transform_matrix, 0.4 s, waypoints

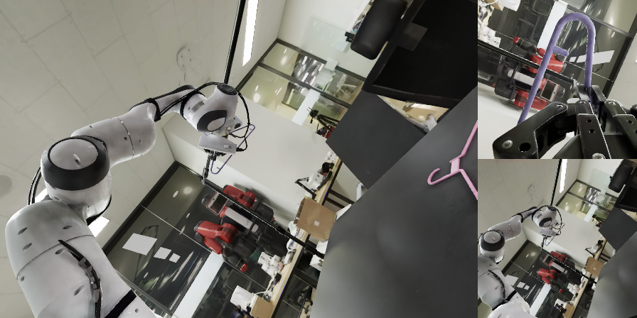R 659 246 658, 6 100 0, -38 2 92, 6. Camera 21 -480 378, 68 71 19, 47 -23 -85
matrix: -0.922 -0.383 0.063 0.659 0.059 0.021 0.998 0.246 -0.384 0.923 0.003 0.658; gripper: 0.006

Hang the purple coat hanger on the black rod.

matrix: -0.926 -0.377 0.029 0.674 0.028 0.006 1.000 0.251 -0.377 0.926 0.005 0.634; gripper: 0.000
